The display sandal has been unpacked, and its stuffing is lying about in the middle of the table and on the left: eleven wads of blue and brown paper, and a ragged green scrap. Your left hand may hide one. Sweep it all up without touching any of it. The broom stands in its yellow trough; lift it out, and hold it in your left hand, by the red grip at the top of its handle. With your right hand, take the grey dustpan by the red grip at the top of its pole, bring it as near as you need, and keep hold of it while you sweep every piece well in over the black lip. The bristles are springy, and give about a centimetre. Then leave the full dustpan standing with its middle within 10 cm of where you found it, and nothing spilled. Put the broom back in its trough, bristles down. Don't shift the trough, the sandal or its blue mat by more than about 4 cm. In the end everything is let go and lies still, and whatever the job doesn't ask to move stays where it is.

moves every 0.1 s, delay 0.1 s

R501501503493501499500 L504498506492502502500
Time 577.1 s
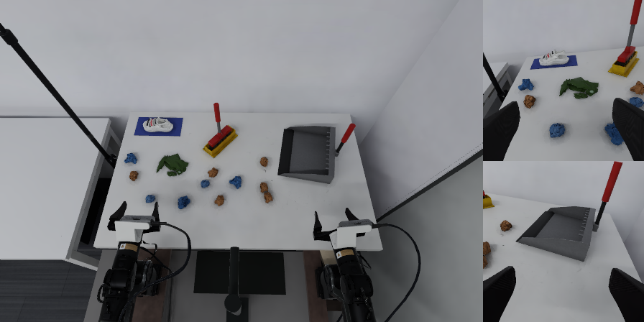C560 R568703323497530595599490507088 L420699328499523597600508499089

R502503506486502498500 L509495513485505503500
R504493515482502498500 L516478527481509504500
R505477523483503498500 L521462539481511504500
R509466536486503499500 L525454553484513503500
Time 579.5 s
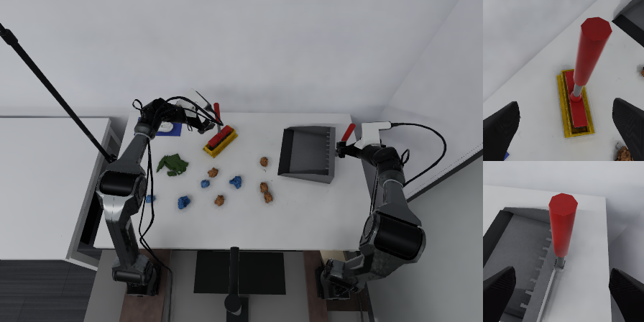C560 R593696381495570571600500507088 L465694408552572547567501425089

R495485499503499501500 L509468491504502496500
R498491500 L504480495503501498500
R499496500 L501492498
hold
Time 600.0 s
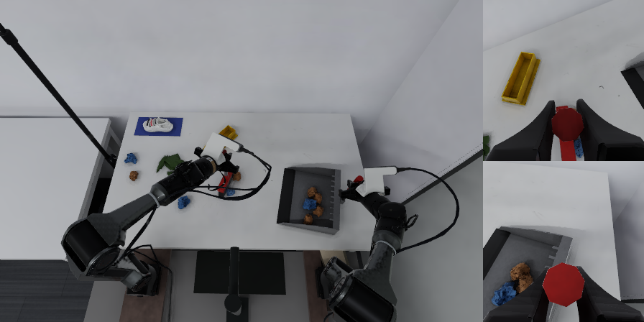C560 R588697345497567574600498506020 L488688365535565567588501452020

L547494484502497503490
L545492485503496503490
L544490485503496502490
L542488485504496502490
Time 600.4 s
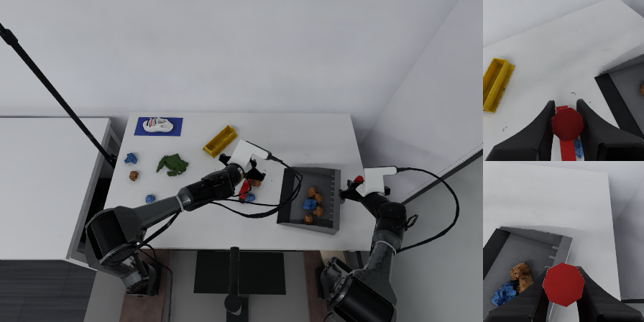C560 R588697345497567574600498506020 L507688359536565567588501452020

L540486486504496502490
L539483487505497502490
L535482488506497502490
L532480488506498502490
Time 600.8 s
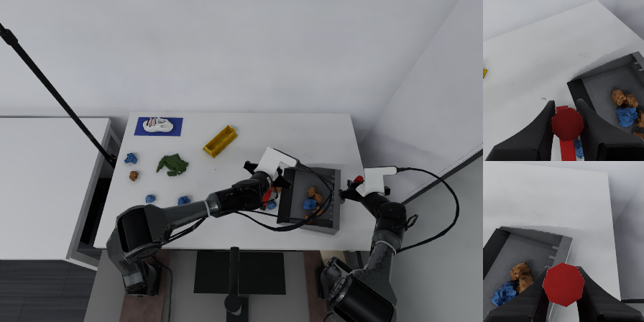C560 R588697345497567574600498506020 L526687353537565567587500452020

L529476490506494502490
L526473492507491501490
L524471493506488501490
L522470493506487500490
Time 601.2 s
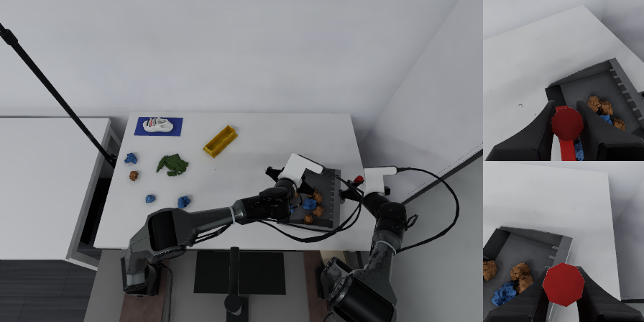C560 R588697345497567574600498506020 L541686348536564568588500453020

L514467495506487499490
L506464495505487498490
L485455500506490499490
L466447504506493500490
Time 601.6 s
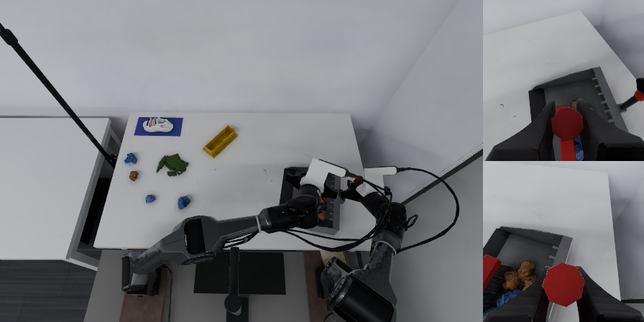C560 R588697345497567574600498506020 L553684344532563571592498461020

L447440509507494501490
L435433512508494501490
L423443516508494501490
L417457519508495502490
